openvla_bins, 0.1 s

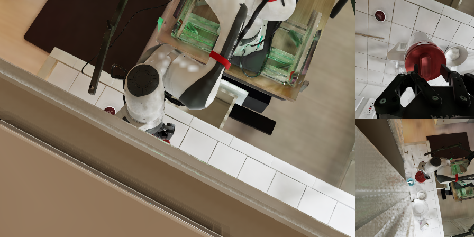R -78 52 1243, -1 39 92, 99 15 -5, 54. Camera 1516, 0 -22 -98

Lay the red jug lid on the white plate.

128 131 128 129 127 126 155
